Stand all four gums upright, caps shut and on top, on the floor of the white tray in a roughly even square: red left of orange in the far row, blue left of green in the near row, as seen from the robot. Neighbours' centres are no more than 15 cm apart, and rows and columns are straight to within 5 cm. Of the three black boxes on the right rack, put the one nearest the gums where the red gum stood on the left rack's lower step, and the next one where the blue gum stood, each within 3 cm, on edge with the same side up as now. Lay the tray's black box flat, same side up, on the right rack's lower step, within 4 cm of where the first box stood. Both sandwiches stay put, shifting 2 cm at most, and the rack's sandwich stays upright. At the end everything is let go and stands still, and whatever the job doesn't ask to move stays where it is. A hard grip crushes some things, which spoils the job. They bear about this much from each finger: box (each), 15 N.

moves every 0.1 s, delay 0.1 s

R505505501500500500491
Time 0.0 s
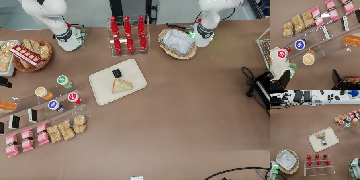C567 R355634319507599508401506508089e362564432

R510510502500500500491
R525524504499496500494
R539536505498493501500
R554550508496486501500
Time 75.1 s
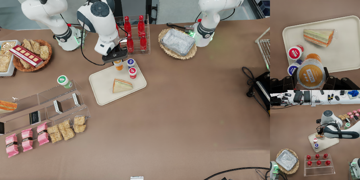C567 R471682375503600501403503475055e382565439

R497568497498501503490
R498553497498501503490
R498542496498501502490
R498530495498501502490
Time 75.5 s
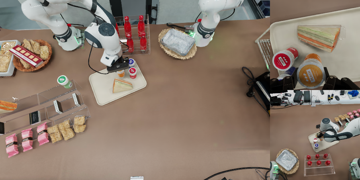C567 R471705376502600502403502475055e387570425

R498522494497501502490
R497514494497501503490
R498509494496500503490
R498504494496500503490
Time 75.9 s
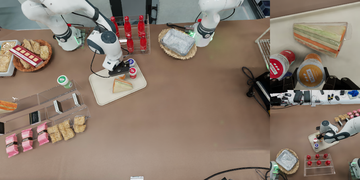C567 R471715376502600503403503476055e389574419

R498502493496500502490
R498500493497501502490
R498500493497501502490
R497498493497500502490
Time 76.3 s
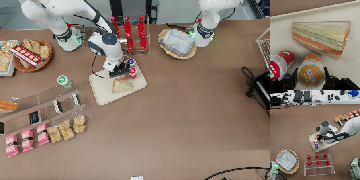C567 R471717376502600503403503476055e390575418

R498497493496500502490
R498497493497500502490
R497497494497500503490
R497497494497500503490
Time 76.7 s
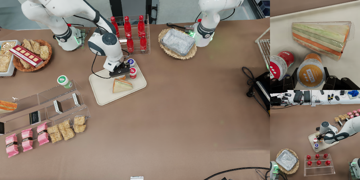C567 R471718376502600503403503476055e390575417

R497497494497500503490
R497497494498501502490
R497496495
R497496496
